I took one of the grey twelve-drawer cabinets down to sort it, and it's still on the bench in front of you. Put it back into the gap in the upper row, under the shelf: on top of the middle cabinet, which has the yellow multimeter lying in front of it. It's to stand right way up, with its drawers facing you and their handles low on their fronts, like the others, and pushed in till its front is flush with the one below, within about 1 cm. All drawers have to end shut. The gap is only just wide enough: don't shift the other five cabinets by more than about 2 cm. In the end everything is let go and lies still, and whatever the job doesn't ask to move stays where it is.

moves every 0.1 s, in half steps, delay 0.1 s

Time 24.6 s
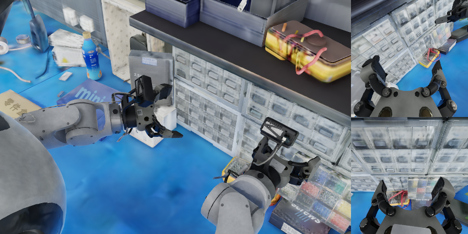C542 R571645385567510573574502432121e519646261 L503640419597504522519539410121e366653395

R499500487
R500500492
Re493506498
Re493508501
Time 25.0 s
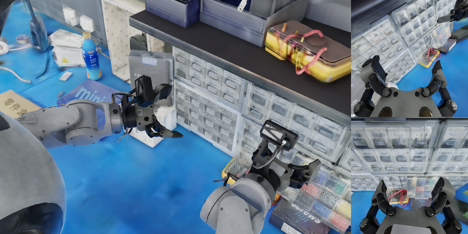C542 R570644383567509573574501432121e518645259 L503640419597503522519539410121e366653395

hold
hold
hold
hold
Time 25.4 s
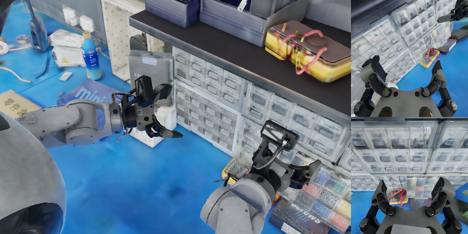C542 R570644383567510573573501432121e518646259 L503640419597503522519539410121e366653395

hold
hold
hold
hold
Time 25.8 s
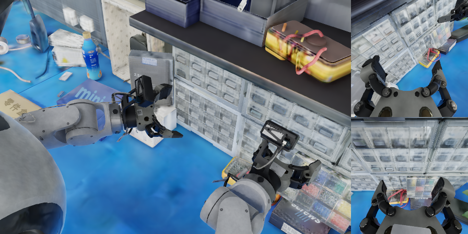C542 R570645383567510573574501432121e518646259 L503640419597503522519539410121e366653395

hold
hold
hold
hold
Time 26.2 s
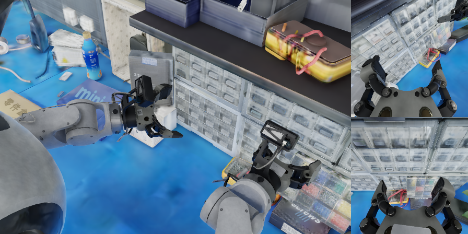C542 R570645383567510573574501432121e518646259 L503640419597503522519539410121e366653395

hold
hold
hold
hold
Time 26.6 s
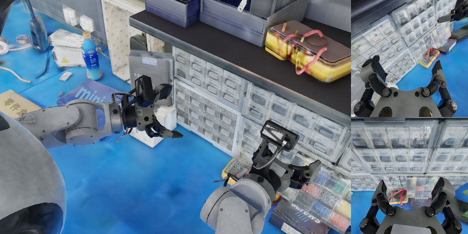C542 R570645383567510573574501432121e518646259 L503640419597503522519539410121e366653395

done
